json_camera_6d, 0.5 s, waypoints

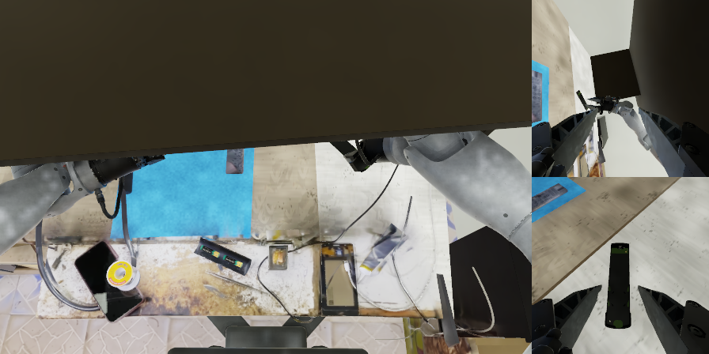R 206 -64 901, -33 -2 94, 74 -62 25, 53. L -152 -73 695, 92 -37 11, 4 -19 -98, 61. Camera 837, 0 -38 -93
{"right": {"position": [0.206, -0.064, 0.901], "rotation": [-0.580, -0.785, -0.217, 0.744, -0.619, 0.251], "gripper": 0.053}, "left": {"position": [-0.152, -0.073, 0.695], "rotation": [-0.385, -0.909, 0.160, 0.045, -0.192, -0.980], "gripper": 0.061}}

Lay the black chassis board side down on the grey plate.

{"right": {"position": [0.190, -0.072, 0.923], "rotation": [-0.581, -0.784, -0.217, 0.743, -0.620, 0.251], "gripper": 0.048}, "left": {"position": [-0.151, -0.073, 0.695], "rotation": [-0.383, -0.909, 0.161, 0.044, -0.192, -0.980], "gripper": 0.062}}
